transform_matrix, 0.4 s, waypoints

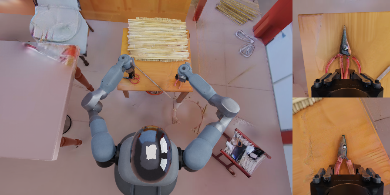R 594 -238 473, 19 -8 -98, -35 -94 0, 43. L 595 152 472, 4 -13 -99, 100 -3 5, 18. Camera 48 17 1706, 29 2 -96, 6 -100 0
right matrix: 0.918 -0.346 0.193 0.594 -0.337 -0.938 -0.075 -0.238 0.207 0.004 -0.978 0.473; gripper: 0.043
left matrix: 0.038 0.998 0.042 0.595 0.991 -0.032 -0.130 0.152 -0.128 0.046 -0.991 0.472; gripper: 0.018

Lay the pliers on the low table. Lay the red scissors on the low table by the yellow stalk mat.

right matrix: 0.918 -0.346 0.195 0.596 -0.338 -0.938 -0.075 -0.237 0.209 0.003 -0.978 0.473; gripper: 0.002
left matrix: 0.039 0.998 0.046 0.596 0.991 -0.033 -0.129 0.152 -0.127 0.050 -0.991 0.472; gripper: 0.000
